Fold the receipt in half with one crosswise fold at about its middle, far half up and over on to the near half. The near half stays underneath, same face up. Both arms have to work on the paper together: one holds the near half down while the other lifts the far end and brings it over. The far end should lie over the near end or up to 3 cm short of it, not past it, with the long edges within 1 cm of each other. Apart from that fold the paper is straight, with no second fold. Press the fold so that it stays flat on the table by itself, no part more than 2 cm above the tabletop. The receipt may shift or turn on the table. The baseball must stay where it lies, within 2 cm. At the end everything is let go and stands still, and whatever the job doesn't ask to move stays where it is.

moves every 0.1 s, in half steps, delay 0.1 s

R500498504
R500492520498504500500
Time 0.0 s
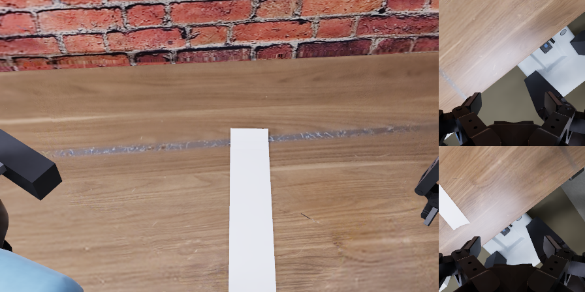C551 R568623314499600500581501441085 L444624302500600498582498442085

R500484542498510502500
R499476566496516502500
R497474588494520501500
R493476612492522501500
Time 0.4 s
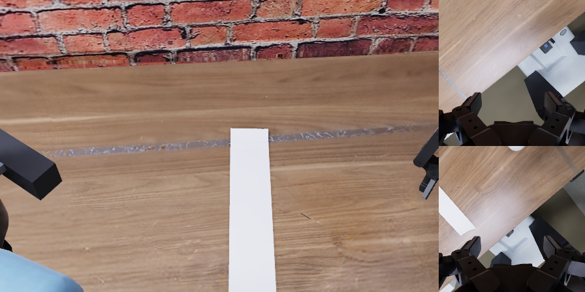C551 R568619325499600498576500435085 L444624302500600498582498442085

R487482631492526501500
R479494649492530501500
R470508662490532501500
R458526675488534501500
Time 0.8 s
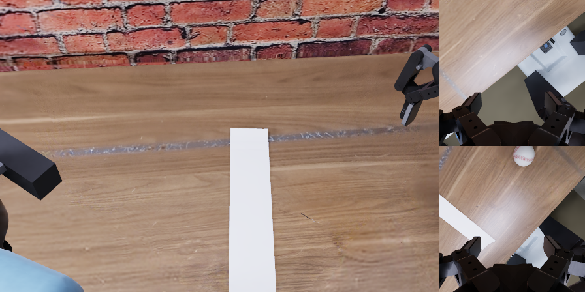C551 R565617352497600494563497422085 L444624302500600498582499442085

R448546680486536499500
R436570680486538497500
R424592675486538497500
R413610666486536495500
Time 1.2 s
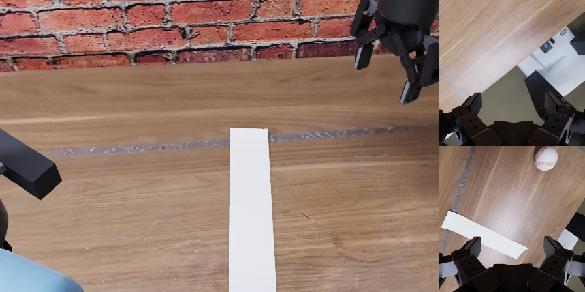C551 R555627385497599487543490410085 L444624302500600498582499442085

R404630653486536495500
R398644637487534493500
R396652616489534493500
R396654594489532491500
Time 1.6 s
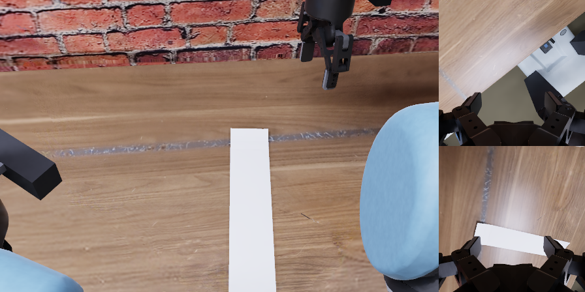C551 R537651412497598481521482404085 L444624302500600498582499442085

R400652574489530491500
R408644555491524491500
R420630538493520493500
R435610524492518495500
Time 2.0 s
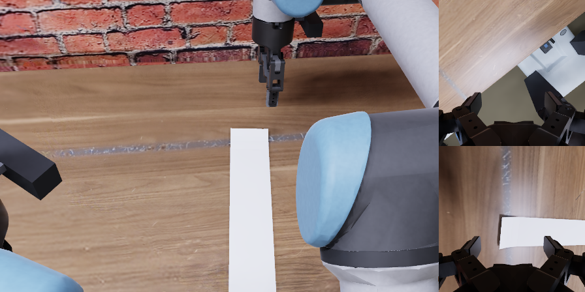C551 R520677424499597477504477403085 L444624302500600498582499442085

R450584515494514495500
R469554507496508498500
R484526500
R494512497
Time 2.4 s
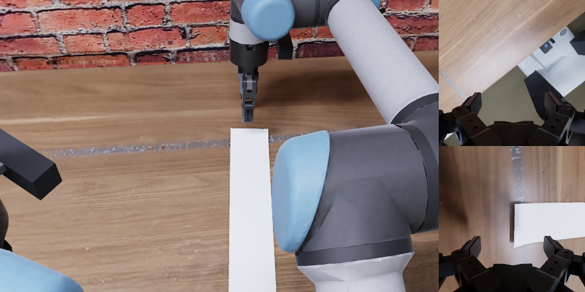C551 R514687426499597475497475403085 L444624302500600498582499442085

R496506496
R496506496
R496506496
R498506496
R498504496
R498504498
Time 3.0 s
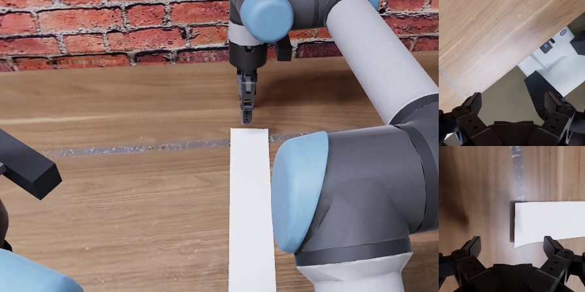C551 R514688426499597474497474403085 L444624302500600498582499442085

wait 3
L504502504500502498500
L516508518498508496500
L537516536497516490500
L555526556494524483500
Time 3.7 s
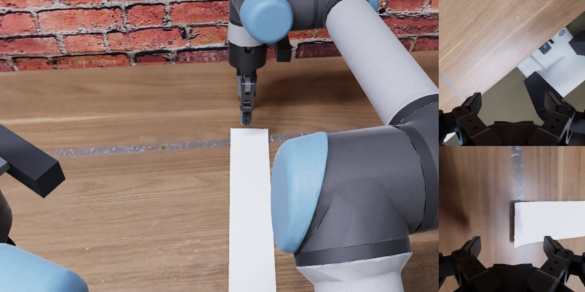C551 R514688426499597474497474403085 L446625305503600497579496439085

L573536572494532475500
L586546587495538471500
L597558598497542468500
L602568607500546464500
